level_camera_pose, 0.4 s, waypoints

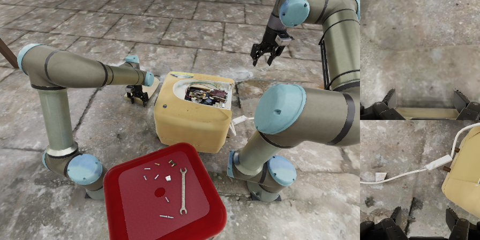R 387 489 717, 0 100 -1, -99 0 -15, 70. L -287 867 804, -3 96 -26, -93 7 35, 88. Camera 888, -1 79 61, 100 1 0
R597622429500600499401500485070 L428717451497596474407507535088

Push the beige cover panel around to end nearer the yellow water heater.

L430717457497596474407507537088
